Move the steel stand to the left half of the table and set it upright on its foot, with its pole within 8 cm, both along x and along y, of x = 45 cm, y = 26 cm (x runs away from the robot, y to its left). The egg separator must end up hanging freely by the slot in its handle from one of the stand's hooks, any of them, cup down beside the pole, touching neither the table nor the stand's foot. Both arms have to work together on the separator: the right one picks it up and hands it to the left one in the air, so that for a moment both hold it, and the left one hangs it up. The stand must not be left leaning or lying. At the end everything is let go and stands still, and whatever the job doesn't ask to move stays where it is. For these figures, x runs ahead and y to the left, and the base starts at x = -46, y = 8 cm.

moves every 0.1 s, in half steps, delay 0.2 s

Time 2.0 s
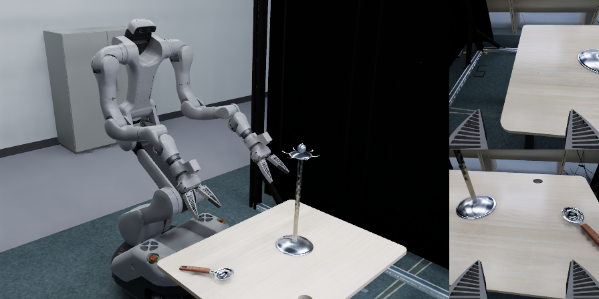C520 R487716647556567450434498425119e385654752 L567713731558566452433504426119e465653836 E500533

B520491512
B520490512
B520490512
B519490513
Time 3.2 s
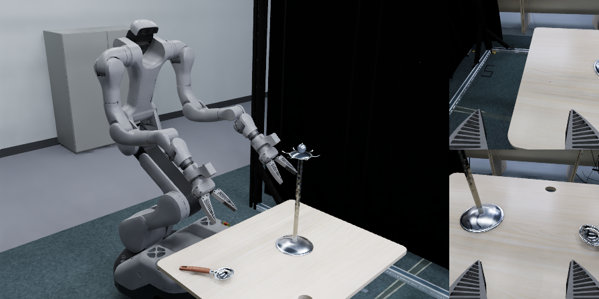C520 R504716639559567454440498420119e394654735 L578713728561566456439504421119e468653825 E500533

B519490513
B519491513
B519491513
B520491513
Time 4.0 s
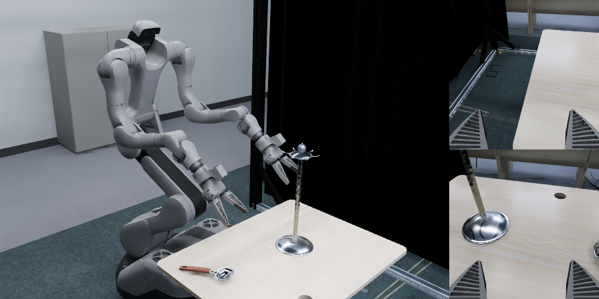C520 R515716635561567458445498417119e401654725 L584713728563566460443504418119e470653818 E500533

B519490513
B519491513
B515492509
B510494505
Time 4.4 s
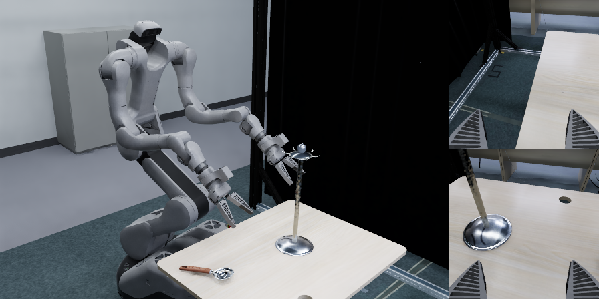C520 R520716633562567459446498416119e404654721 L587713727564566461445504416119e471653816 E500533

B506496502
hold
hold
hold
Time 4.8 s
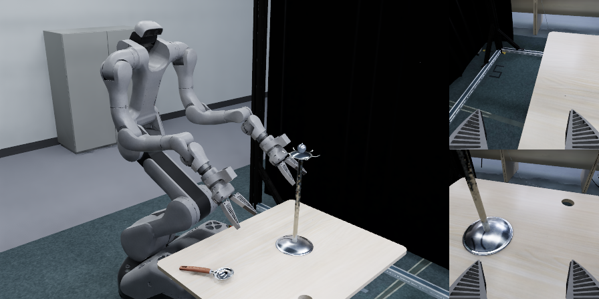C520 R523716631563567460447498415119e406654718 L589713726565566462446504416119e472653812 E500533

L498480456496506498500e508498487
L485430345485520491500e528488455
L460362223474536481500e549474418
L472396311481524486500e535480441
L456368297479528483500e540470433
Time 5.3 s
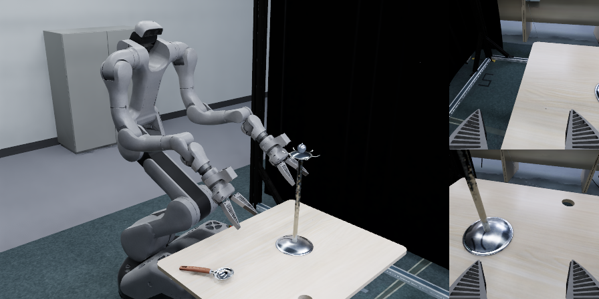C520 R524716631563566460448498415119e406654717 L586704705563560451438501422119e475651808 E500533

L409326234473540477500e550454412
L436366317480528484500e533466438
L449390373486520485500e525468450
L442412390490520488500e520472458
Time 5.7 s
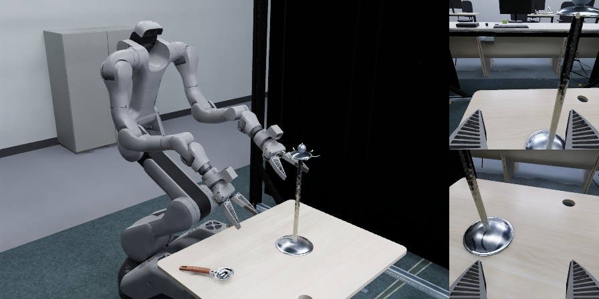C520 R524716631563566460448498415119e406654717 L573677658555543429421499438119e483645793 E500533

L466442436493510493500e512482475
L496484486
hold
hold
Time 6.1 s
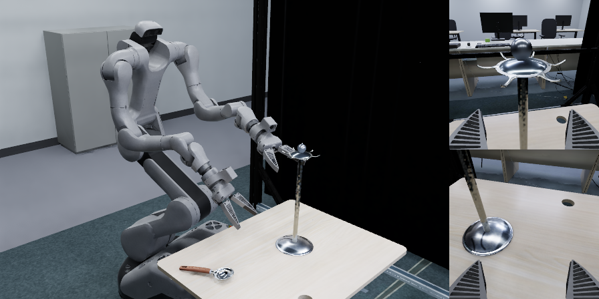C520 R523716631563566460447498415119e406654717 L565663641551535421416501446119e487641786 E500533

hold
R495508492e496500493
R477534465501494502500e486502471
R448562431502488503500e472504442
R413574392499486506500e459500419
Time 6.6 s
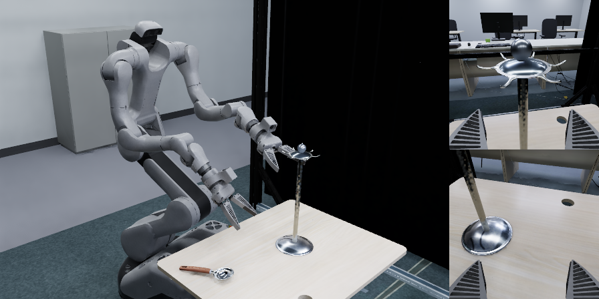C520 R522719630564567462449499414119e404654713 L565663641551535421416501446119e487641786 E500533

R384570370499484506500e450492406
R361554361499484506500e449484400
R351530363499486506500e451476403
R357508381499488506500e456470414
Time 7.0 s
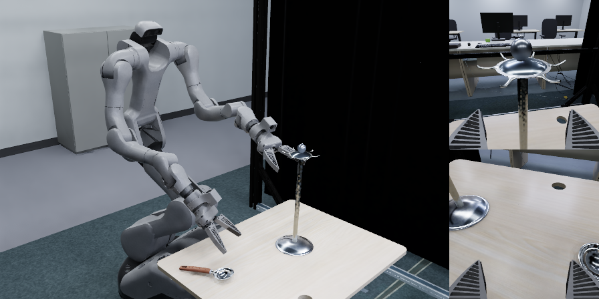C520 R505732611566569470459500409119e397653701 L565663641551535421416501446119e487641786 E500533

R382492407499490503500e465472432
R423486440499494503500e479480457
R467490471e491490479
R493494490
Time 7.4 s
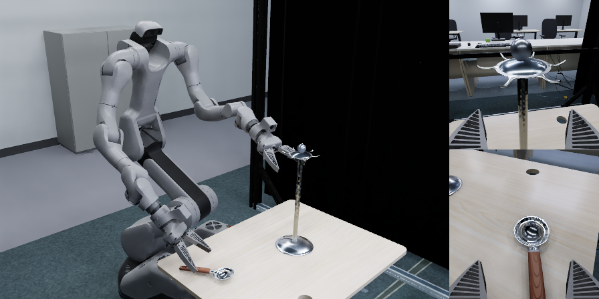C520 R478734590566571476467500406119e389649686 L565663641551535421416501446119e487641786 E500533

R501496497
R502498499
hold
R506504498499498498460 L506504491500500500460
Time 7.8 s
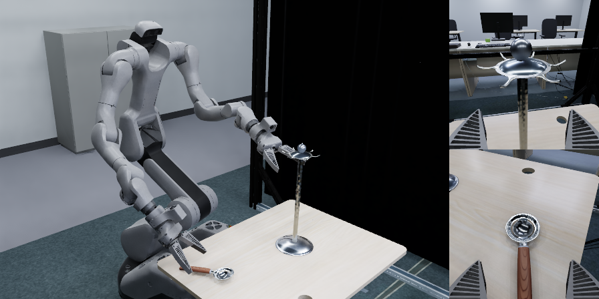C520 R477734588566571476467499406119e389648684 L565663641551535421416501446119e487641786 E500533

R511512498500498500460 L512506482500500500460
R513516498500498500460 L516506477500502500460
R517512496500498500475 L517504475498502501476
R516512499500498500484 L515502478498500501486
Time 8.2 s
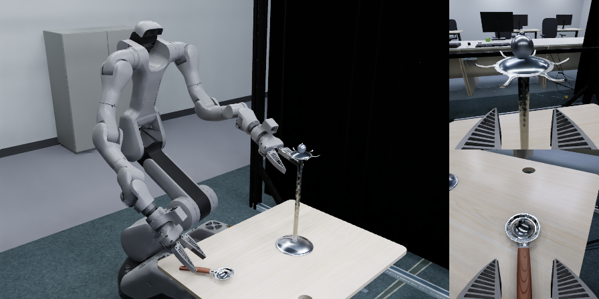C520 R479735588566571476467499406070e390647683 L567664639551535422416502446071e488639784 E500533

R517512501500498500495 L513500480500500500494
R517516501 L515502478
R516514499500498500500 L513502480
R515512497 L511500481e521476489
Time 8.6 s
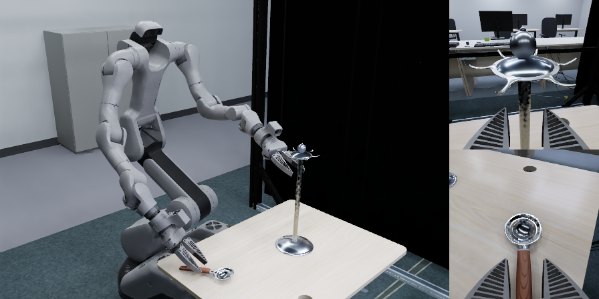C520 R481738587567571477468499405047e395646681 L570666635551535421416502446048e491635781 E500533

R516512499500498500500 L512500482e524474489
R513508501 L517500493
R507502500499498498460 L508498497499500498460
R504502502498498501460 L501498497500500500460
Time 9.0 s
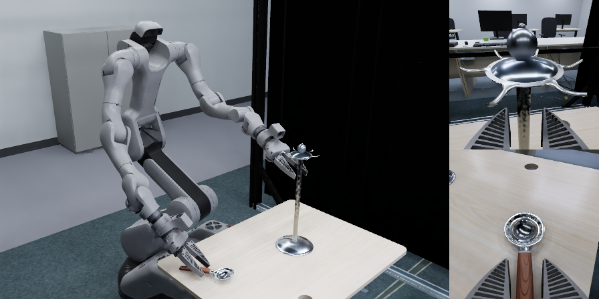C520 R483740587567571478469500405047e399644679 L572667632550535421415501447047e495631778 E500533

R502502503498498501475 L499500498500500500474
R501502504500500500480 L499500498500500500483
R499504503500500500480 L498500501500500500483
R499502503500500500480 L498500501500500500483
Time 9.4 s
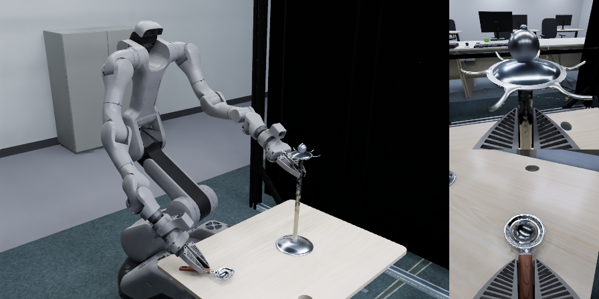C520 R484740587567571478470499405021e400644679 L573667631551535421416501446018e495630778 E500533

R498484501 L497488499
R498466501 L500476500
R497456499 L502464499
R497454499 L504458499
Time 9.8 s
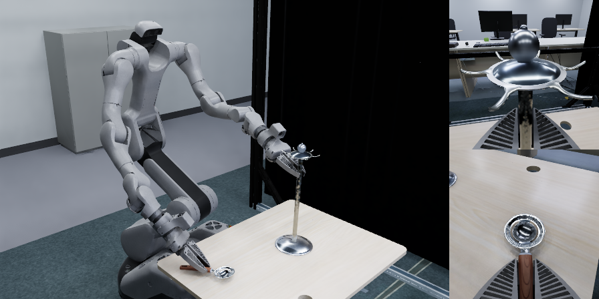C520 R485737587567571478470498405021e398645680 L572666631550536421415502447018e495631778 E500533

R497472499 L504468499
R496490498 L504482499
R497496499 L504488499e509494503
R499496498 L504488499
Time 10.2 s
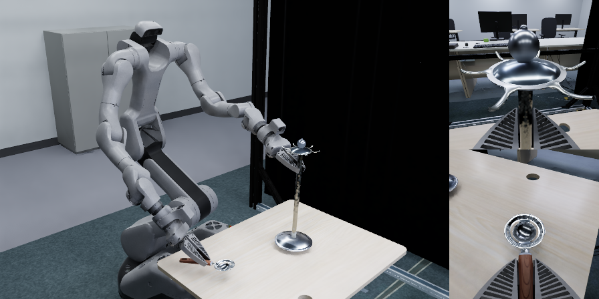C520 R485732587567571478470498405021e394646681 L572662631550536421415502447018e496630778 E500533

R499496498 L507486500
R499496498 L506486498
R499496498 L501488497
L502492499
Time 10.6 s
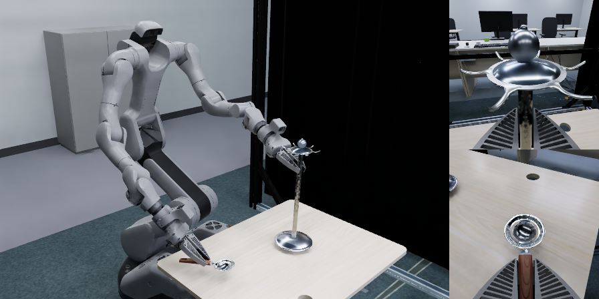C520 R484732587567571478470499405021e394646681 L572662632551536422416501446018e496630778 E500533

hold
hold
hold
hold
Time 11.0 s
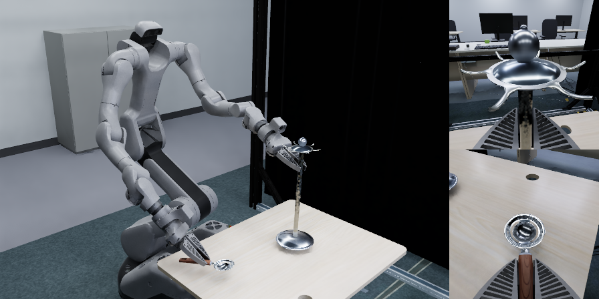C520 R484732587567571478470499405021e394646681 L573660631551535421416502446018e497630778 E500533

hold
R507496510504500499490 L508502509500498500490
R512492518509500499490 L517502515500494500490
R519488521511500498490 L523500521500492500490
R517488515506500498490 L515500516
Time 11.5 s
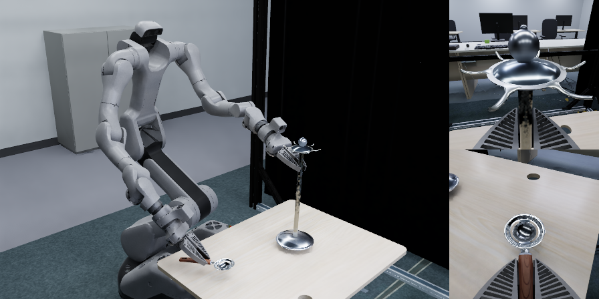C520 R485732589567571479470501405021e394646681 L574661632551535422416502446018e497630778 E500533

R517490515506500498490 L516504518500496500490
R519490521509502496490 L521506522501494502490
R523488523509502496490 L524504525501492502490
R524488525509500496490 L523502523500492500490
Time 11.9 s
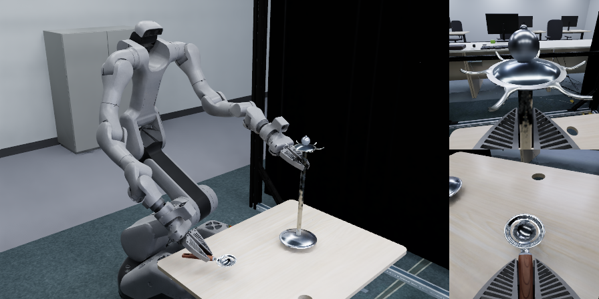C520 R487730592568572483469507405021e395646680 L577661635554535423418501443018e497631780 E500533

R516490518506500498490 L513504516
R517490515506500498490 L515504516500496500490
R520490520508500497490 L520500520500494500490
R523488523511500498490 L525500524500492500490
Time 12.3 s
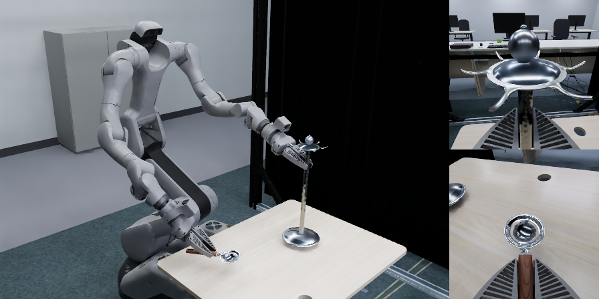C520 R490728596569572487469513406021e396646681 L581661639557535426421501439018e496632781 E500533

R522488526511500498490 L523502523500492500490
R518490517506500498490 L515504516e507498507
R516492518506500498490 L515504516500496500490e510496508
R520490523509500496490 L523500521500494500490
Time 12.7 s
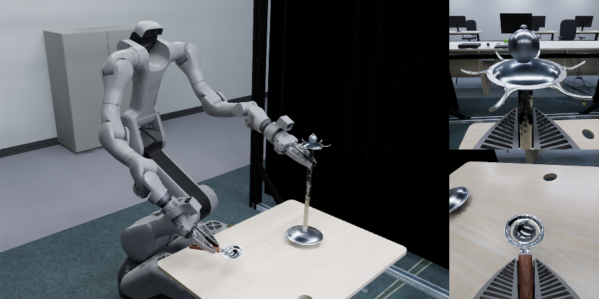C520 R493726600569571491468520407021e398645680 L585662643561535429424501436018e497632782 E500533

R524488525509500496490 L528498525502492499490
R523488523509500496490 L523498521500492500490
R516490518508500497490 L515500516
R515490516506500498490 L514502515500496500490
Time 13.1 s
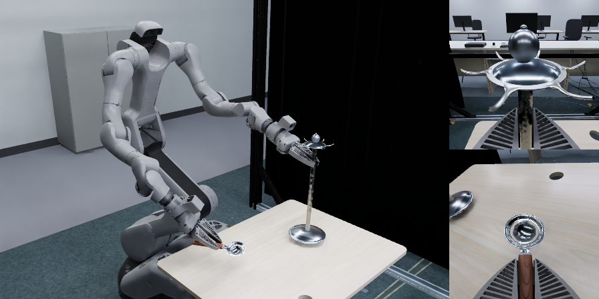C520 R496725605571571496469526409021e399645680 L590662647564535431426501432018e497632783 E500533

R519488521508500497490 L519502518500494500490
R523486523509500496490 L524502525500492500490
R521488522511502498490 L521504522500494500490
R517490515506502498490 L515502516500496500490
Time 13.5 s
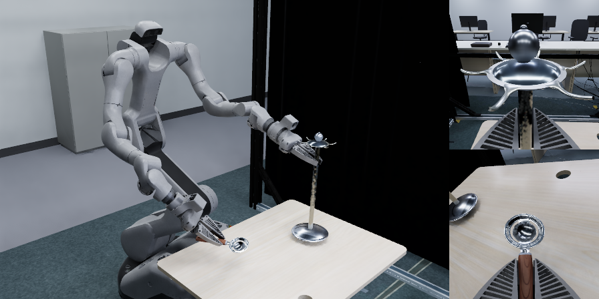C520 R498723608571570499469531410021e400645680 L592662649566535433428501430018e498632783 E500533

R516490513505500497490 L515502516500494500490
R514492515506500498490 L516504518
R514492515506500498490 L514504515500496500490
R514492515506500498490 L514504515502496499490
